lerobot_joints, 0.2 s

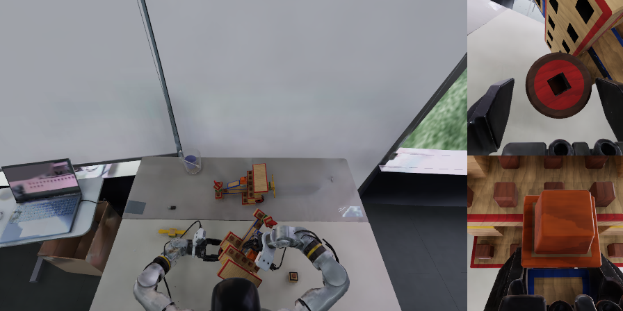R joints -99 -77 90 -3 19 -46 46, 257 -51 190, 7 66 -74, 27 71 66, 31. L joints -68 62 -91 16 -94 -12 -68, 274 49 134, -6 -99 -11, -92 1 39, 66. Camera -67 -1 1086, 65 -1 -76, -3 -100 -2
{"right_j1.pos": -99.1, "right_j2.pos": -77.2, "right_j3.pos": 89.8, "right_j4.pos": -3.2, "right_j5.pos": 18.9, "right_j6.pos": -46.2, "right_j7.pos": 45.7, "right_grip.pos": 38, "left_j1.pos": -68.2, "left_j2.pos": 62.4, "left_j3.pos": -91.4, "left_j4.pos": 16.4, "left_j5.pos": -94.3, "left_j6.pos": -11.7, "left_j7.pos": -67.8, "left_grip.pos": 81}

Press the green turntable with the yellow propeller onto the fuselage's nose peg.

{"right_j1.pos": -99.1, "right_j2.pos": -77.2, "right_j3.pos": 89.8, "right_j4.pos": -3.2, "right_j5.pos": 18.9, "right_j6.pos": -46.3, "right_j7.pos": 45.7, "right_grip.pos": 0, "left_j1.pos": -67.5, "left_j2.pos": 64.8, "left_j3.pos": -91.4, "left_j4.pos": 20.1, "left_j5.pos": -94.9, "left_j6.pos": -11.1, "left_j7.pos": -73.2, "left_grip.pos": 82}
